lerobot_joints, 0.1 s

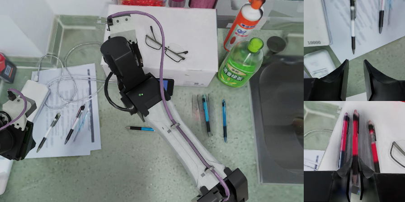R joints 40 149 144 -21 21 10, 566 94 160, 87 27 -41, 29 -96 0, 9. L joints 10 80 56 -42 13 27, 291 337 101, 42 -15 -89, -34 -94 0, 27. Camera 220 -15 760, 31 2 -95, 8 -100 0
{"right_j1.pos": 39.7, "right_j2.pos": 149.1, "right_j3.pos": 143.9, "right_j4.pos": -21.0, "right_j5.pos": 20.6, "right_j6.pos": 10.2, "right_grip.pos": 11, "left_j1.pos": 9.8, "left_j2.pos": 80.0, "left_j3.pos": 55.9, "left_j4.pos": -42.3, "left_j5.pos": 13.0, "left_j6.pos": 27.0, "left_grip.pos": 31}

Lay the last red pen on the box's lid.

{"right_j1.pos": 39.3, "right_j2.pos": 150.2, "right_j3.pos": 143.7, "right_j4.pos": -21.2, "right_j5.pos": 20.1, "right_j6.pos": 9.8, "right_grip.pos": 0, "left_j1.pos": 9.8, "left_j2.pos": 80.0, "left_j3.pos": 55.9, "left_j4.pos": -42.3, "left_j5.pos": 13.0, "left_j6.pos": 27.0, "left_grip.pos": 32}
